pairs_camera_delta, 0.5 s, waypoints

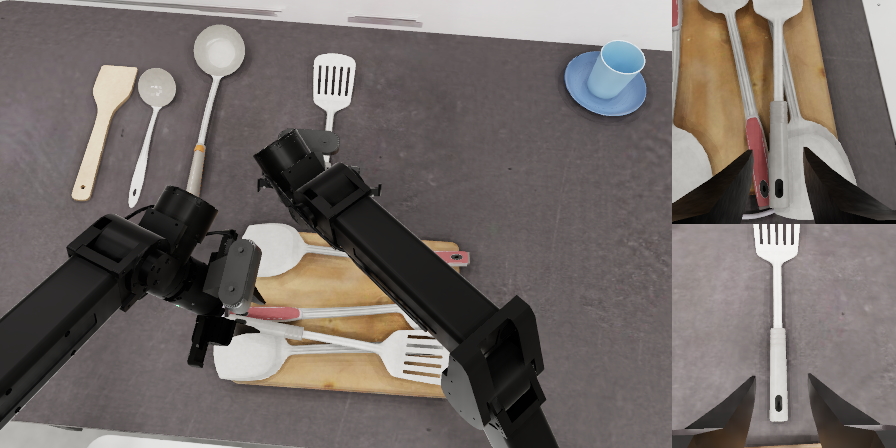R -20 -69 874, 5 -25 97, 100 8 -3, 38. L -111 119 754, 51 42 75, -18 91 -38, 37. Camera 854, 2 -43 -90

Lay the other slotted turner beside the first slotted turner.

R: position x=+0 y=+0 z=+0 rotation rx=-0.1 ry=+0.0 rz=+0.0 grip=+1 | L: position x=+42 y=+34 z=+62 rotation rx=-0.3 ry=+0.0 rz=-0.3 grip=+1
